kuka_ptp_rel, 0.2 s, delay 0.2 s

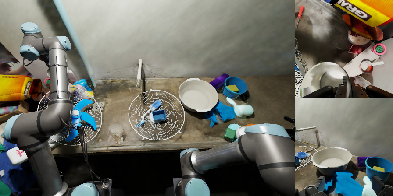R joints -3 -66 74 -44 -40 29, 315 -771 313, 79 48 -38, 52 -85 0, 87. L joints 101 -47 30 -77 -80 64, 735 599 332, 3 18 -98, 79 60 14, 7. Camera 5 -29 1058, 55 -2 -84, -3 -100 0

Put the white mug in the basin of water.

R: GRIP(87.6)
L: PTP_REL {A1 -0.75, A2 -3.99, A3 -0.63, A4 1.09, A5 -2.22, A6 0.07}
L: GRIP(0.4)
